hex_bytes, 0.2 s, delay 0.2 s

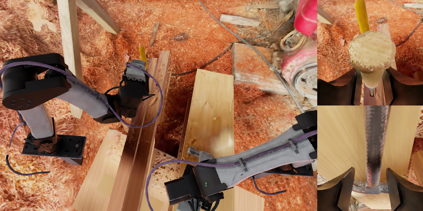R 141 758 103, 3 100 0, -91 2 42, 55. L -57 687 466, 18 14 97, 98 -1 -18, 30. Camera 781, 1 90 44, 100 -1 0

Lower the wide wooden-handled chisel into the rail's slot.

8017F87FC8008008005E37FB7FE802800800800FFF
